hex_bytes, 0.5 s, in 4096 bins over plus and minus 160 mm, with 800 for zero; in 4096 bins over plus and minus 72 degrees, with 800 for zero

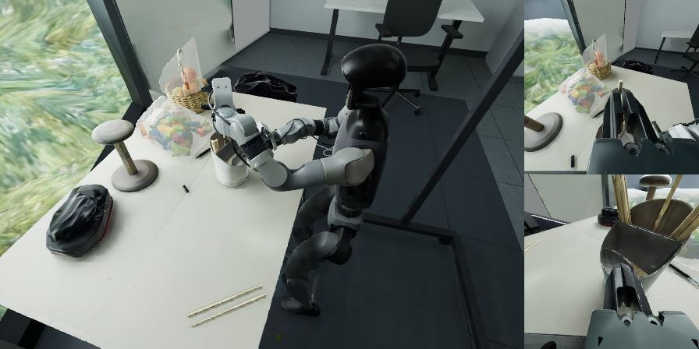R -61 639 705, -91 23 -35, -36 0 93, 0. L -123 447 738, -21 22 95, 98 5 21, 3. Camera 757, 0 72 69, 100 0 0

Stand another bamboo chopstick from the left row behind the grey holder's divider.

800800800800800800FFF50488C97D80079B82AFFF
